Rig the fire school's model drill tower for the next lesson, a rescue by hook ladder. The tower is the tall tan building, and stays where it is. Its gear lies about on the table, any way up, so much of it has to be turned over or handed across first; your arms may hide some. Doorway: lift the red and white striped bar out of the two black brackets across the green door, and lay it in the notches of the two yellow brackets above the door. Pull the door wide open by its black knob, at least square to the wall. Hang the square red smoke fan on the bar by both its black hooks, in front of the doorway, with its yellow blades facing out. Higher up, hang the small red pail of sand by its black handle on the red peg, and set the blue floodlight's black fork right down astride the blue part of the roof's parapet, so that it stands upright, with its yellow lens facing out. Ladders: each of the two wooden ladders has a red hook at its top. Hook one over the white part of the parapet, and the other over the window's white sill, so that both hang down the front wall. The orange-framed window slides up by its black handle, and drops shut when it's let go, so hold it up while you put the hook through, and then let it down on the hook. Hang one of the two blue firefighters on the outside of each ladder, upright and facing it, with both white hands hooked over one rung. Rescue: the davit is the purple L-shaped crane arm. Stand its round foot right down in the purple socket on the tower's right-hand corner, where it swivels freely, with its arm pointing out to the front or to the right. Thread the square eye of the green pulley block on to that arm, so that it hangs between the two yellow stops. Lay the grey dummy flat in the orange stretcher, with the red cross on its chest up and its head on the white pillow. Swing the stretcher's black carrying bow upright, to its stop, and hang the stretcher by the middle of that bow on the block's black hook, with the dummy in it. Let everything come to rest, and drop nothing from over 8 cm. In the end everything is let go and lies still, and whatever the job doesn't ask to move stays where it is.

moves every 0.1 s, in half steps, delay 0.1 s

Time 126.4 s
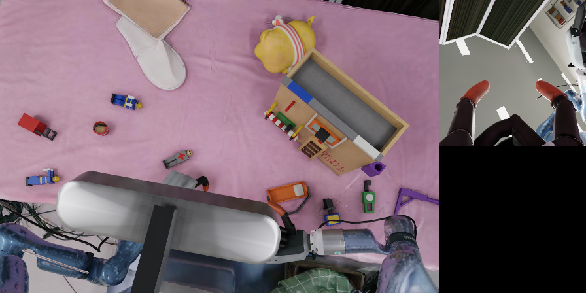C579 R522742255437460567426556463061e581682220 L486777264548585480541499591059e397704237

L487496498488490488506
L490496500485490486500
L490498502487490486500
L490496502490492488500
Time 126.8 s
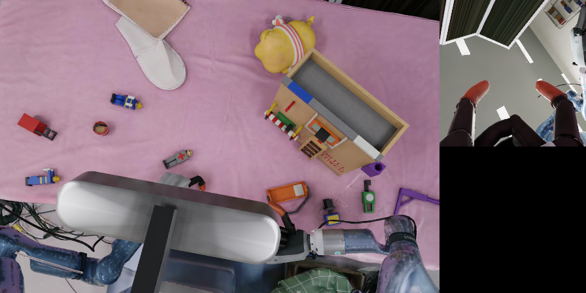C579 R522742255437460567426556463061e581682220 L483776263558578476534504594062e394703236

L492498501495496495500
L496498503
hold
hold
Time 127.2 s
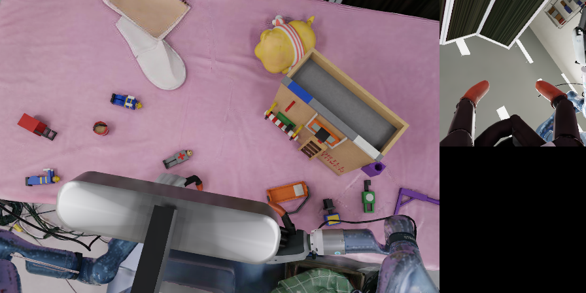C579 R522742255437460567426556463061e581682220 L482776263561575475531506595062e392703235

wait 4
L504504499
L508508499500502500500
L510508498
L509508496
L511510494
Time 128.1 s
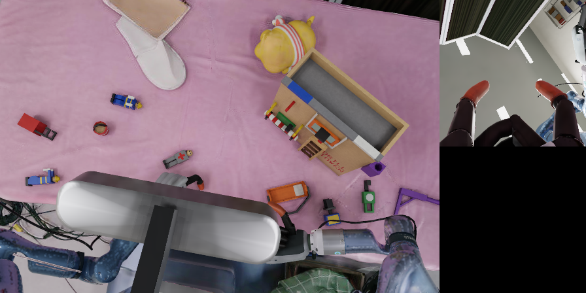C579 R522742255437460567426556463061e581682220 L483777264561575475532506595062e393703235

L500500500500500500500
L500500500
hold
hold
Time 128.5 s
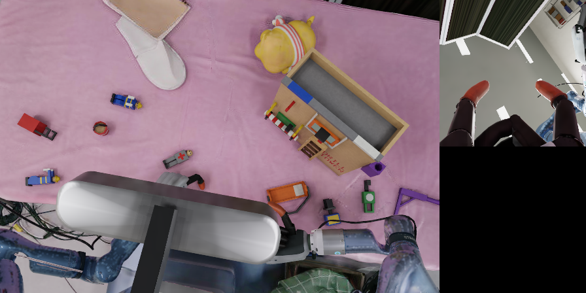C579 R522742255437460567426556463061e581682220 L484777264561575475532506595062e393704235

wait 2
L496496499503500504500
L492492499503500506500
L484490499501500508500
L476492500502502512500
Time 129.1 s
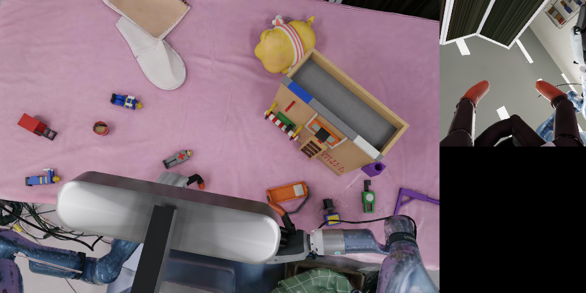C579 R522742255437460567426556463061e581682220 L483776264559577476532505595062e393703235

L482494499502500510500
L486498499503500508500
L486500499503502508500
L484500499501502508500
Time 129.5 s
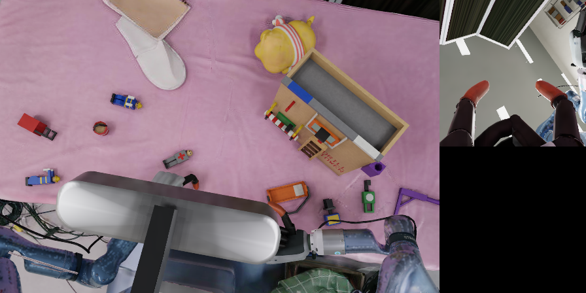C579 R522742255437460567426556463061e581682220 L479775264553582477533505594062e392702236

L486500499501500506500
L487502498501500506500
L487504498501500508500
L492502499
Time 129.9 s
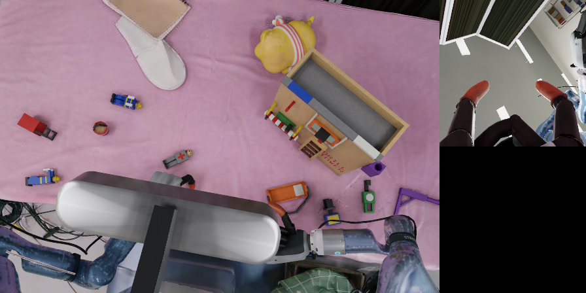C579 R522742255437460567426556463061e581682220 L477776264548585478533506594062e391701237

hold
hold
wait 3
L502506500
L504510499500502500500
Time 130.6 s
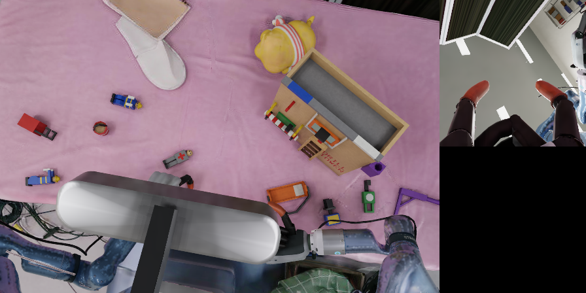C579 R522742255437460567426556463061e581682220 L476776264547585478533506594062e391701237

L504508497
L506508497
L508510497
L506508497500500498460
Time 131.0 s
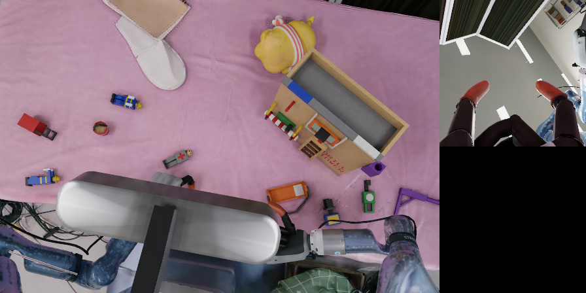C579 R522742255437460567426556463061e581682220 L477778263547585478533506594062e392702237

L502504500500500498460
L500502500500500500460
L500502498500500500460
L498502498500500500460
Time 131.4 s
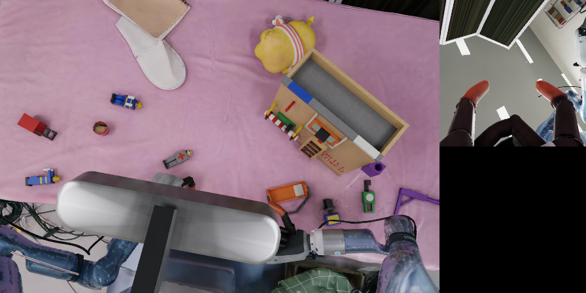C579 R522742255437460567426556463061e581682220 L477778263548585478533506594047e393702237

L498502500
hold
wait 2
R500502498492500503500 L498480500
R499502494487502505500 L498460500
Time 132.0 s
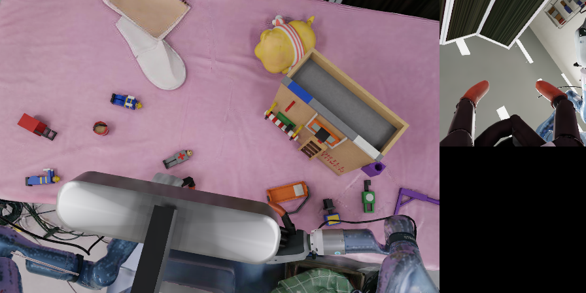C579 R522742255437461567426555462062e581682220 L477778263548585478534506594047e392702237

R496502491481504508500 L503448506491496494490
R496500489474504511500 L503448508482494489490
R495496487470504514500 L506450509475492486490
R494494487466506514500 L508452509470490483490
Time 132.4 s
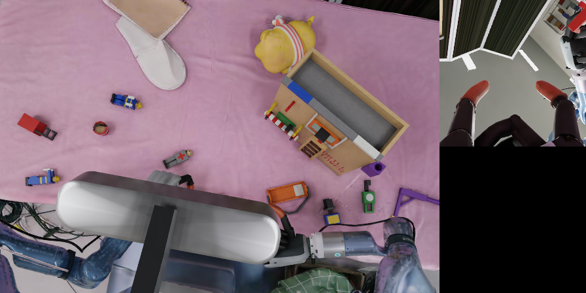C579 R521742254441469574422544456062e580684219 L477768263552580471531513594047e389696240

R494492491466506514496 L510456510468490481490
R495488493466506514500 L510458512468490481490
R495488495464506515500 L512458512468490481490
R495484497464506515500 L512460512468492481490
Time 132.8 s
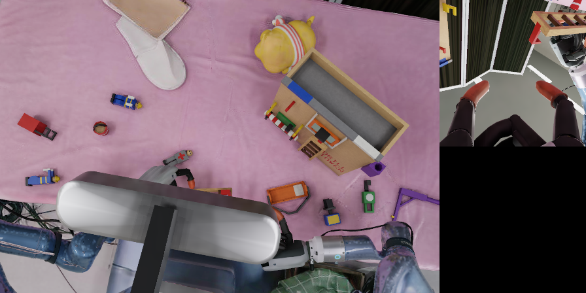C579 R520741252446484583416524451062e580685219 L479760265565564459527532591047e385686246

R496482503466506514500 L512462512468492481490
R497480505466506514500 L511464514468490481490
R498478509466504514500 L513466514466490482490
R496476511466504514500 L512466512466490482490
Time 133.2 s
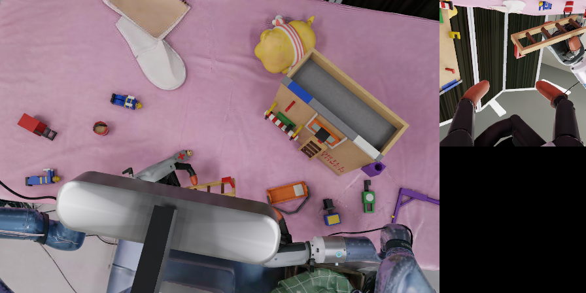C579 R520737252451502587413502451062e581684219 L481753268575544451526550583047e383675251

R497476515468506514500 L512466512468492481490
R497474517466506514500 L512468512468492481490
R498470521466506514500 L513468514468490481490
R498468525466506514500 L512470510466490482490
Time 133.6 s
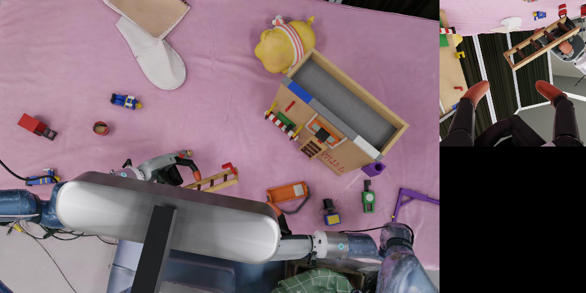C579 R519733255453520586412480457062e581682220 L483746270583520449528565571047e384667255

R497468527466506514500 L512472510466490482490
R498466531468506514500 L512472510468492481490
R498466533468506514500 L512472510468492481490
R498466535468506514500e506480501 L512472510466492482490
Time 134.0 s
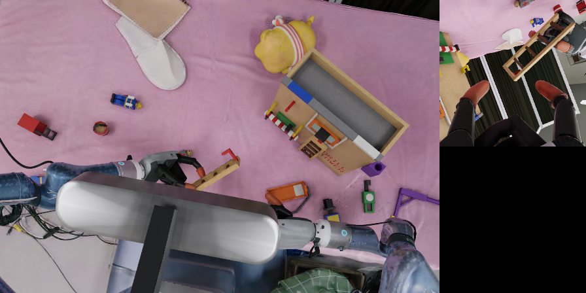C579 R518727260453538580414461468062e582678221 L486741273588497453532577556047e387661258

R497464539466508514500e506478501 L514472508466492484490
R500464543468508514500 L514474508468492483490
R498464545468506512500 L512474508468492481490
R499464547468506512500 L512476508466490482490
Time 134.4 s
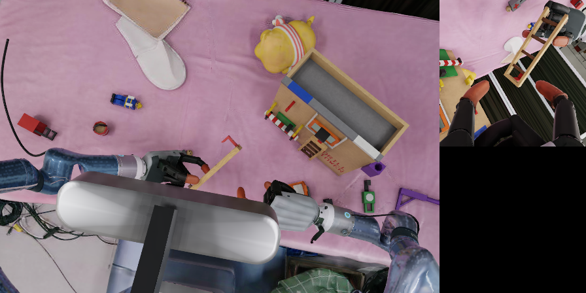C579 R518720268452553570417446484062e582674223 L488735276590475464539584539047e393658262

R497462549468506514500 L513476506468492481490
R495464552466506514500 L513476506468492481490
R494466554466506512500 L513476506466492482490
R494468558468508512500 L513476506468492481490
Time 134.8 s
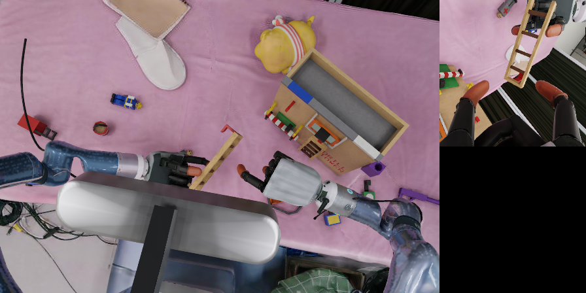C579 R517713278448565556423436503062e581669226 L490730278587456480548585521047e396661263

R492472556470506512500 L513478506468492481490
R490478555470506512500 L511478506466490482490
R489490549475506509500 L511480506466490482490
R485500539481504508500 L510480508468490481490
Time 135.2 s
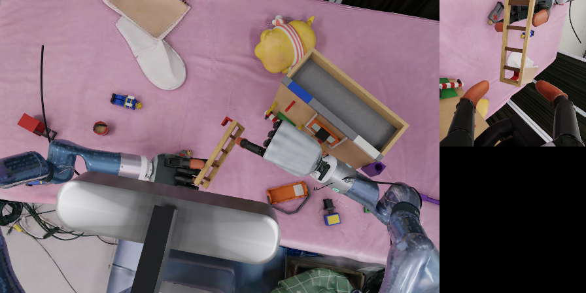C579 R515708289444572542430432522062e578666229 L493725280581442499558581504047e398665264

R480514526489502504500 L509484506472492483490
R479520518 L507486505477494486490
R480520512 L507488503482496489490
R484516511498500502500 L507490503486496492490
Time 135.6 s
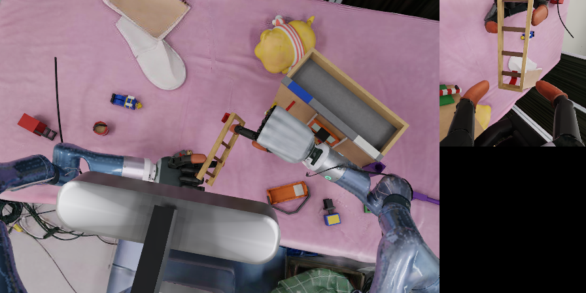C579 R512711294443573537432433528061e575668231 L495722282574435515567574493047e399670263

R491510506 L507488503484494491490
R496502503 L507488503482494489490
L506488501482496489490
L505492503486496492490
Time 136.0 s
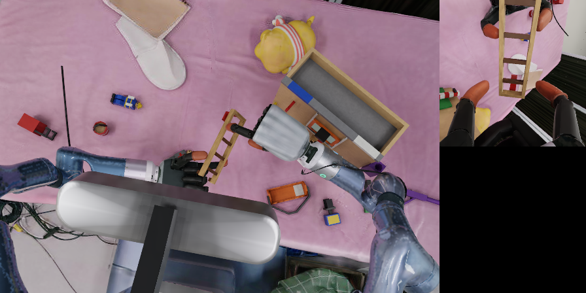C579 R510713294443573537432433529061e574670232 L496720283569433526572569487047e399673262

L505492503484496491490
L505492503480494490490
L504492501486494490490
L504494499486496492490
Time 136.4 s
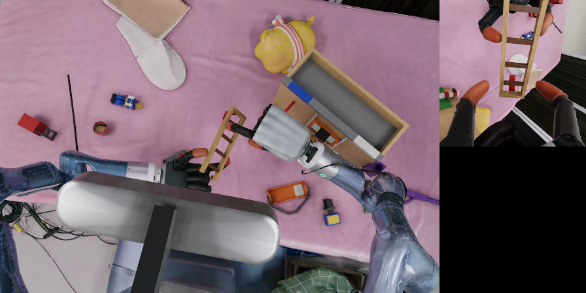C579 R510713295443573537432432529061e574670232 L496719284564432536576562482047e399676262

L504494499486496490490
L504496497491498494490
hold
hold
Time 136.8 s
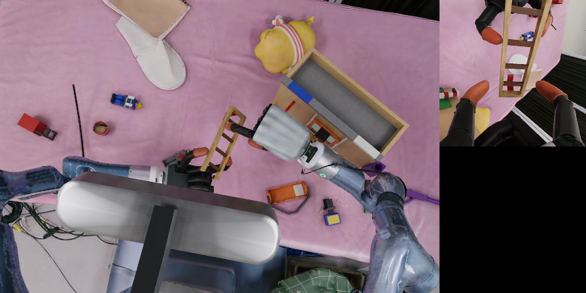C579 R510712295443573537432432529061e574670232 L497718284560432543579557479047e399678261

hold
L504494497500502502490
L507490495501502504490
L506494497
L504496497501502504490
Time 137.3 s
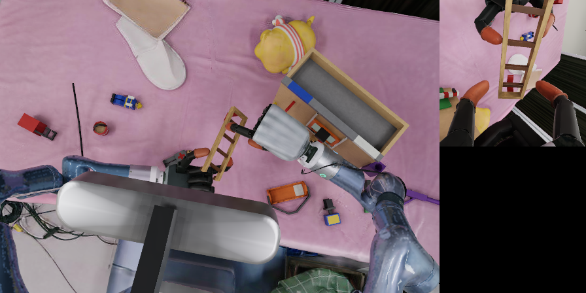C579 R510713295443573537432432529061e574670232 L497717283561433542578558479047e399676261

L506494497499502506490
L506494497499502506490
L506494497499502506490
L508492497499504506490
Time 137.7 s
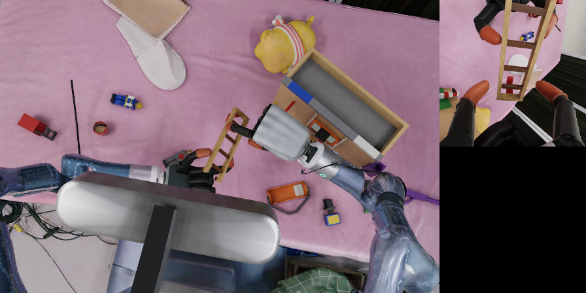C579 R510713295443573537432432529061e574670232 L498716283564436542576561478047e399672262

L507490495499504506490
L505496495
L505496495
L507494495
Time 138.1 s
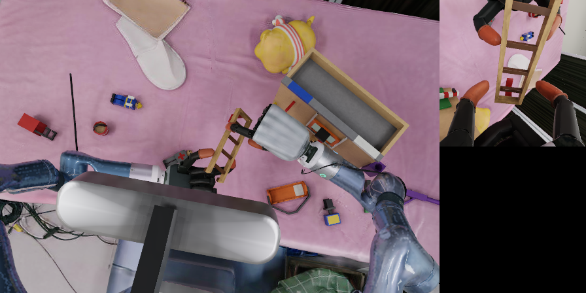C579 R510713295443573537432432529061e574670232 L499714282567438541574563476047e399669263

L507490495
L508490497
L509490496
L508492497
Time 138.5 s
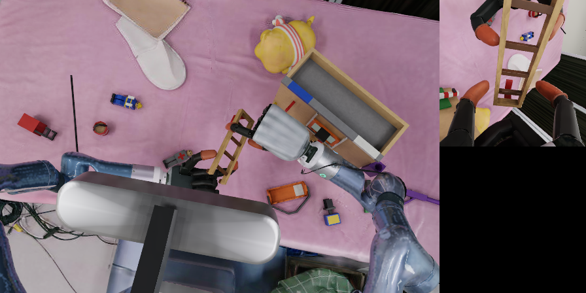C579 R510713295443573537432432529061e574670232 L501713281567438541574563476047e399668264

L504496497
hold
hold
hold
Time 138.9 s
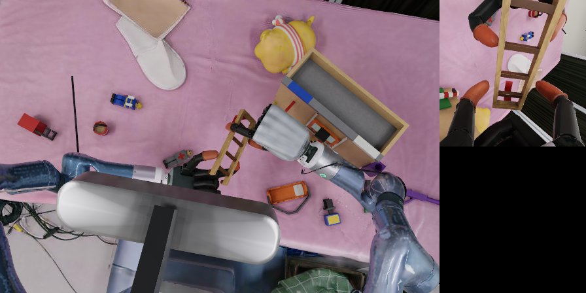C579 R510712295443573537432432529061e574670232 L501712281567438541574563476047e399667264

R500500500500500500460
R500500500500500500460
R500500500500500500460
R500500500500500500460
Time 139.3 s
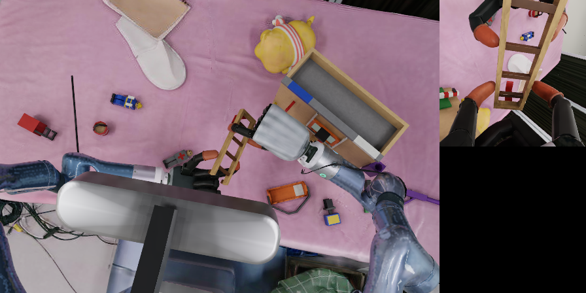C579 R510713295443573537432432529047e574670232 L501712281567438541574563476047e399667264

R500500500500500500460
hold
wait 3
L500500500500500500523
L500500500500500500523
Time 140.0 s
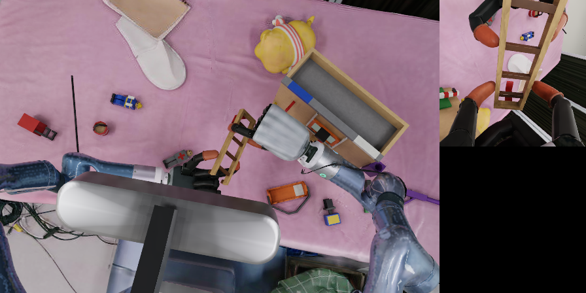C579 R510713295443573537432432529047e574670232 L502712281567438541574563476047e399667264

L500500500500500500519
L498500500500500500506
hold
hold
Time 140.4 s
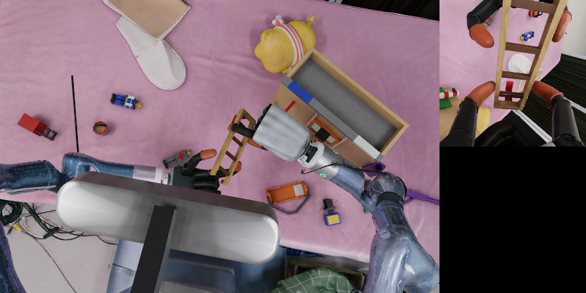C579 R510713295443573537432432529047e574670232 L502712281567438541573564476059e398667263

hold
L489510494
L477522488
L470530483
L470530483
L482518489
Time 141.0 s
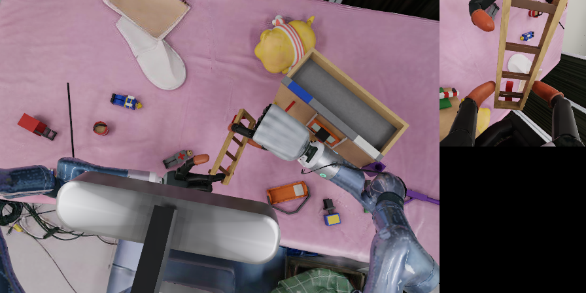C579 R510713295443573537432432529047e574670232 L497716278567438541573564476059e396669262

L493506497
R506496497506504497490
R513492495511506496490
R533484490515510493490
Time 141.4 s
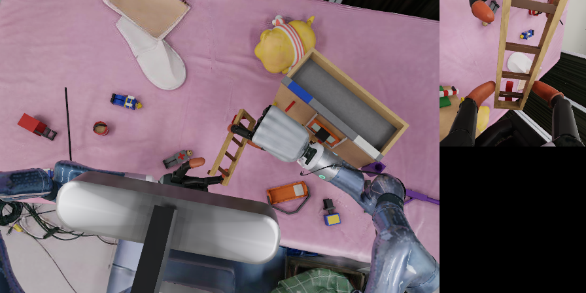C579 R511712294444573540432432527047e575669231 L496717277567438541573564476059e395671261

R544478486520514488490
R556472482522516486490
R563470478524516485490
R542482484515510491490
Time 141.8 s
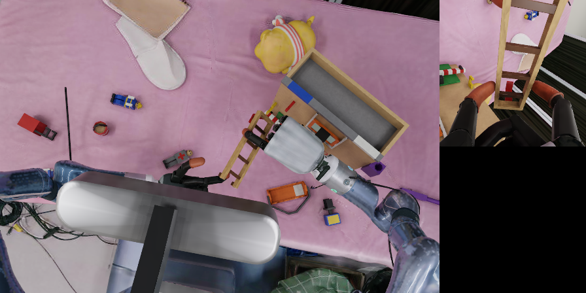C579 R519707292455569557429434524047e581662226 L496717277567438541573564476059e395671261

R541482482514512489490
R555478478523516483490
R541484482514510489490
R539486483512512488490
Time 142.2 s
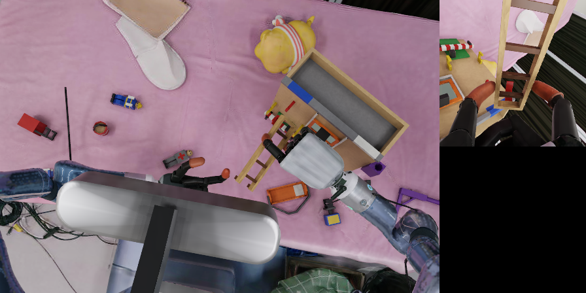C579 R528703288466564569425437521047e586657220 L496717277567438541573564476059e395671261

R553482478521516482490
R562480474523518480490
R558482475525518479490
R553484476522518478490e521478451
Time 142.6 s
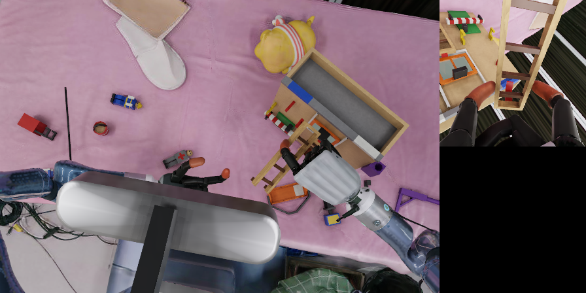C579 R538699284482555582420444520047e590652214 L496717277567438541573564476059e395671261

R551486476520520476490e518478452
R549488479520520476490
R545492478520518476490
R541496478520518474490
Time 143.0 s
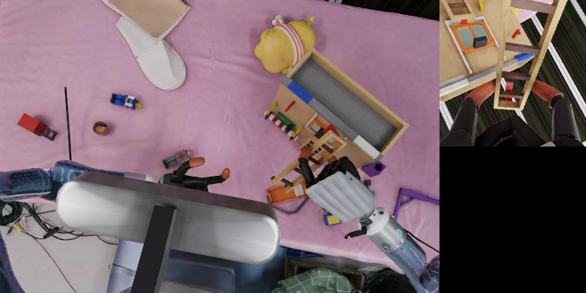C579 R548696280503541591414455523047e593648205 L496717277567438541573564476059e395671261

R537498481518520474490
R535502481516520475490
R531504482516518475490
R528508485513518473490
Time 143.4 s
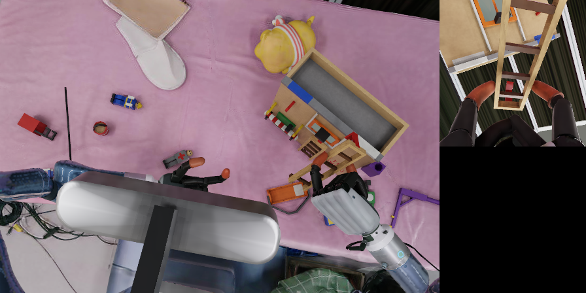C579 R556695277523525594410468530047e594647200 L496717277567438541573564476059e395671261

R526510485513520473490
R522512488513520471490
R521516490511520472490
R515520491509518474490
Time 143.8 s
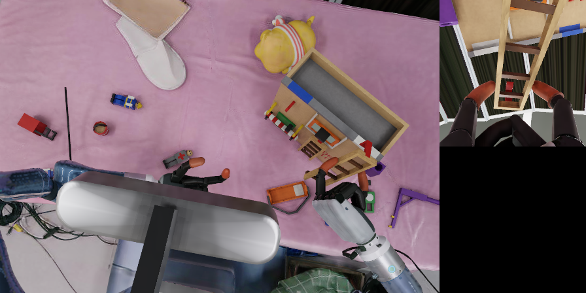C579 R561697274539507592410484540047e595648196 L496717277567438541573564476059e395671261

R513524494509518474490
R510528498509520472490
R508532501507520472490
R507536505505518473490
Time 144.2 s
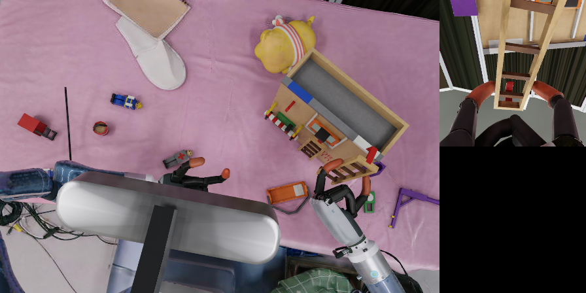C579 R564701274551489585414500552047e596653194 L496717277567438541573564476059e395671261

R508538509505518473490
R509536515504516479490
R510530519502510487490
R512522518500508490490
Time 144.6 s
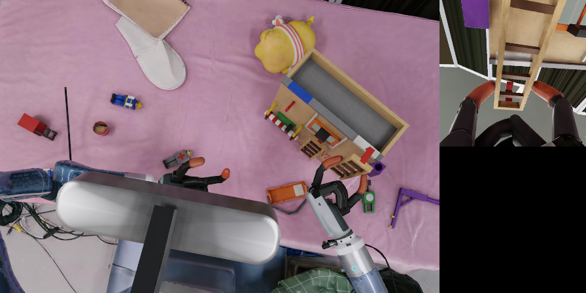C579 R566707276558475578422513562047e597661193 L496717277567438541573564476059e395671261

R506512511501504492490
R506508509e499510494
R508508511e499508496
R510508508
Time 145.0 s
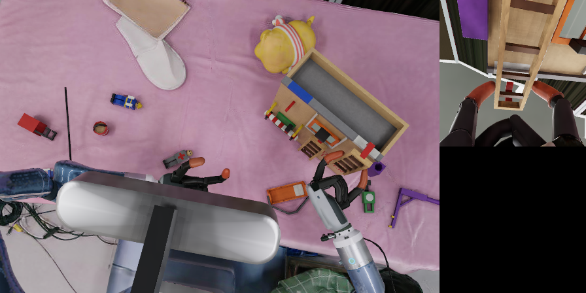C579 R567710279559473576424515564047e597664194 L496717277567438541573564476059e395671261

R507506507
R508504509
R508506509
R508506509
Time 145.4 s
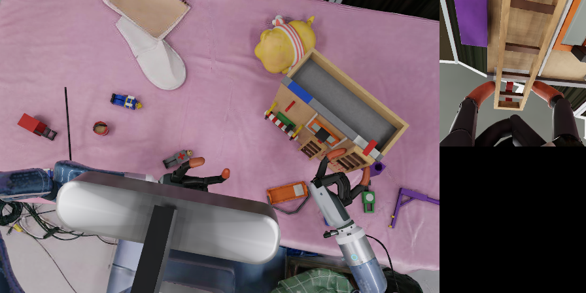C579 R569711281559473576424515564047e596664194 L496717277567438541573564476059e395671261

R505504505
hold
hold
hold
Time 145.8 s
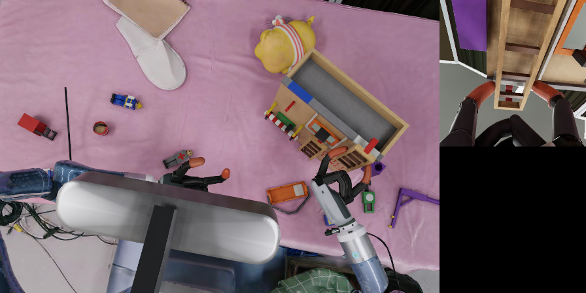C579 R570711281558472576424516564047e596665195 L496717277567438541573564476059e395671261

hold
R500504502498502500490
R500504502
R500504502498502502490
R500504502
hold
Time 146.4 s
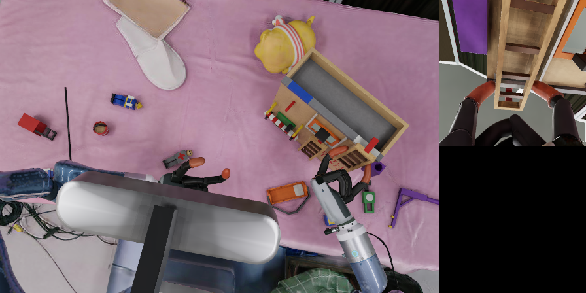C579 R570712282560474576425516564047e596665195 L496717277567438541573564476059e395671261

hold
R502504502
R502508502
R502508502
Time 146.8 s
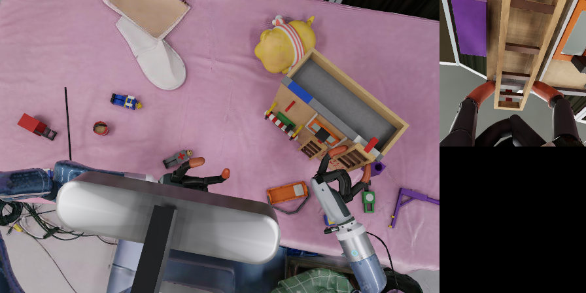C579 R570713282560474576425516565047e596666195 L496717277567438541573564476059e395671261

R502508502
R500504502
hold
R498506498
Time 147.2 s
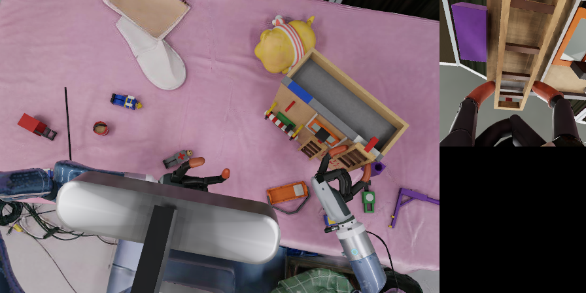C579 R571714282560474576425516565047e596667195 L496717277567438541573564476059e395671261

R498510498
R500512498
R500512498
R500512498
